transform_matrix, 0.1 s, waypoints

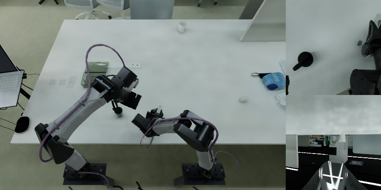R 325 -91 70, 84 -37 -40, 41 91 1, 21. L 289 76 274, 37 -19 -91, -45 -89 0, 90. Camera -106 4 940, 53 0 -85, 0 -100 0
right matrix: -0.357 0.412 0.838 0.325 0.175 0.911 -0.373 -0.091 -0.917 0.014 -0.398 0.070; gripper: 0.021
left matrix: 0.811 -0.451 0.373 0.289 -0.408 -0.893 -0.192 0.076 0.420 0.004 -0.908 0.274; gripper: 0.090

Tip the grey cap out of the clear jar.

right matrix: -0.351 0.409 0.842 0.324 0.144 0.913 -0.383 -0.090 -0.925 -0.014 -0.379 0.077; gripper: 0.011
left matrix: 0.811 -0.447 0.378 0.289 -0.401 -0.895 -0.198 0.076 0.426 0.009 -0.905 0.274
